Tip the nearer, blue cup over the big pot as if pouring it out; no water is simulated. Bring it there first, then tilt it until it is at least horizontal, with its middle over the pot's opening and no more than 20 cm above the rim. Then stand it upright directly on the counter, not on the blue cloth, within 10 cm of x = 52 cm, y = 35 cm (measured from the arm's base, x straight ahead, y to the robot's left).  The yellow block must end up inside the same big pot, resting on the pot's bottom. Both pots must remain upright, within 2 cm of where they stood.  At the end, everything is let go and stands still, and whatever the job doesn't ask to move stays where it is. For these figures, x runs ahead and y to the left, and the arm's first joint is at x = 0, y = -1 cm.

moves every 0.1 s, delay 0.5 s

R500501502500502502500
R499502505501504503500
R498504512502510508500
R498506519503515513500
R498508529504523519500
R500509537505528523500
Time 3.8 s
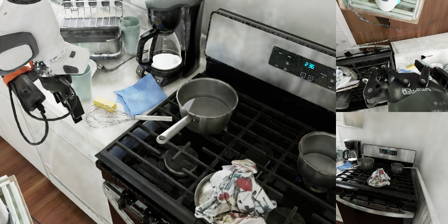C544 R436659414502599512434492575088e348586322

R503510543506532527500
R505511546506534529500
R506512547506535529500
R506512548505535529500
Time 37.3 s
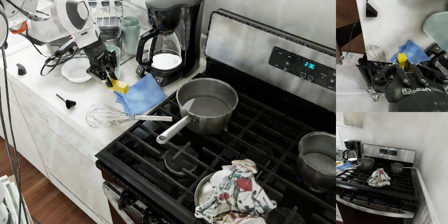C544 R455685480534592484549498587027e403575385

R551474472500508504490
R557485476500507504490
R562494480499506504490
R566501484499506505490
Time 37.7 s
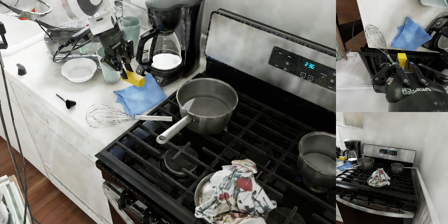C544 R470670471533592480557498582027e402572380

R570505487499505505490
R572506489499505505490
R573507491500505504490
R572506492500505504490
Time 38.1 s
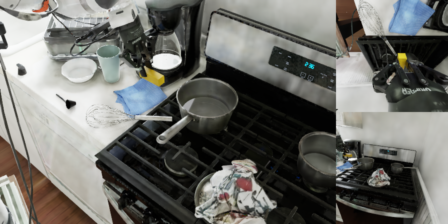C544 R488661460531592478564497576027e404572377

R563514494500504504490
R553521497500504505490
R535536502500502505490
R522547506500501504490
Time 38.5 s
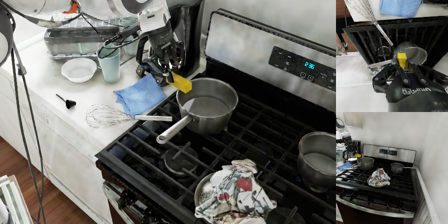C544 R509661453529592475569497572027e413575380

R511556509501500504490
R506560510502499503490
R503556508
R501552506
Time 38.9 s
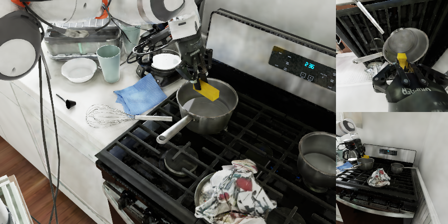C544 R528665448528592473573498568027e423582385

R500540504
R499530503
R499519502
R499512502
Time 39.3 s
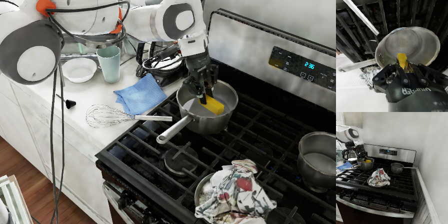C544 R532678448525593472573501568027e428587389

R499507502
R499504502
R500504501
R500504501
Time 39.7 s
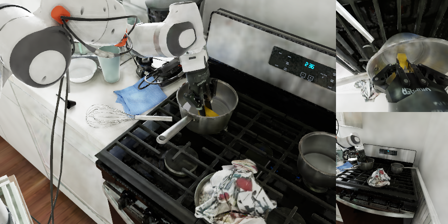C544 R532693449524593473573501568027e432591392

R499503501
R499502501
hold
hold
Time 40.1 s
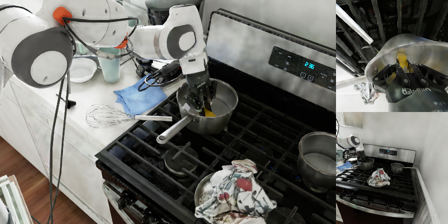C544 R532694450524593473573501568027e432591392

hold
hold
R499500500500500500523
R499500500500500500523
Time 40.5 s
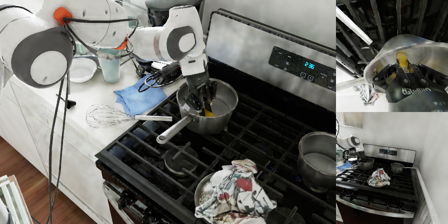C544 R532695450524593474573500568027e432591392

R499500500500500500523
R499500500500500500516
R499500500500500500507
hold
hold
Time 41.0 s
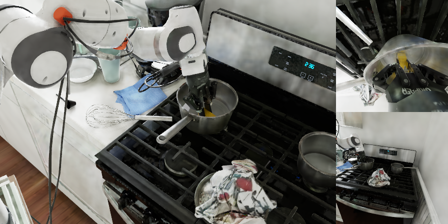C544 R532695450524593474573500568031e432591392

hold
hold
hold
hold
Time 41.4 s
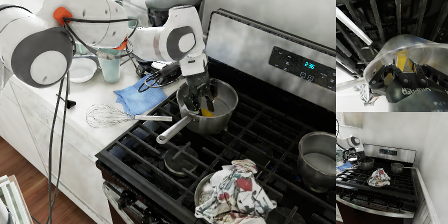C544 R532695450524593474573500568050e432591392

hold
R499497500
R499495500
R499485500
R499475500
R499460500
R498448498
R498437498
R498431498498499502500
R498434498498499502500
R499439498498499503500
R499455498497499503500
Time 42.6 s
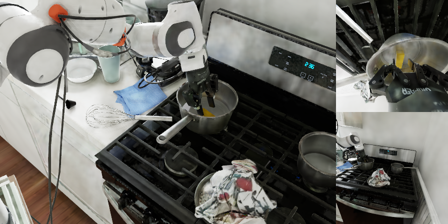C544 R533689450526593475574498568050e430589391

R500468499497498503500
R501484499497498503500
R501493499498498503500
R501497499498499503500
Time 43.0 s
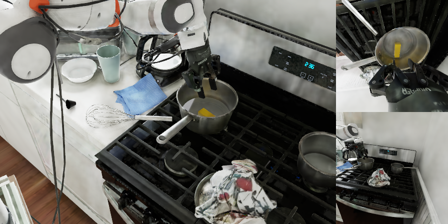C544 R532670450526593475574497567050e427585388

R501498499498499503500
R501497499498499502500
R501497499497499502500
R501498500498499502500
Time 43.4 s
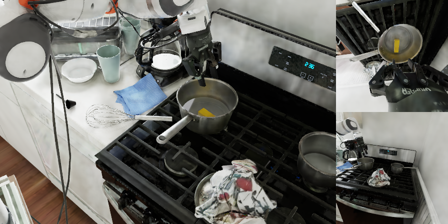C544 R532661450526593475574497567050e425584387

R502499501
R502501502
R502502501
hold
hold
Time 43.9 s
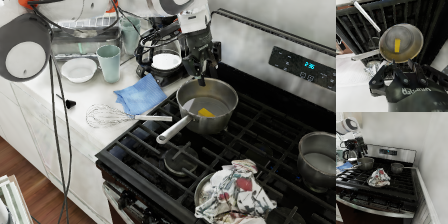C544 R532660450525593474574499567050e425584387

hold
hold
hold
hold
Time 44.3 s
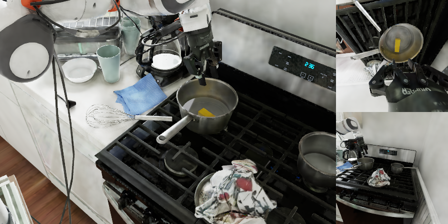C544 R532660450524593474574500568050e426585388

hold
hold
hold
hold
